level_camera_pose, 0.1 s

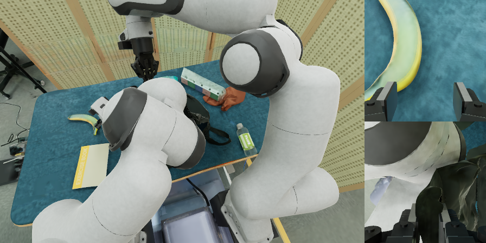R -131 486 467, 11 77 -62, 53 49 69, 13. L -403 724 454, -61 70 38, 53 0 85, 45. Camera 808, 0 86 51, 100 0 0
R467622367511577438553549569013 L399681363439570538553500585045

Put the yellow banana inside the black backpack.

R467622367511577438553549569000 L399681363439570538553500585047
